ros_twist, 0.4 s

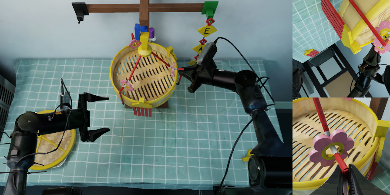R 408 -133 274, 48 74 -47, 84 -54 0, 6. L 238 131 298, 33 -77 -54, 83 -3 55, 94. Camera 0 -10 949, 41 1 -91, 0 -100 -1

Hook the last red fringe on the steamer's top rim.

right_twist: {linear: {x: 0.004, y: -0.005, z: 0.001}, angular: {x: 0.00, y: 0.01, z: -0.03}}
right_gripper: {position: 0.079}
left_twist: {linear: {x: 0.000, y: 0.000, z: 0.000}, angular: {x: 0.00, y: 0.00, z: 0.00}}
left_gripper: {position: 0.094}
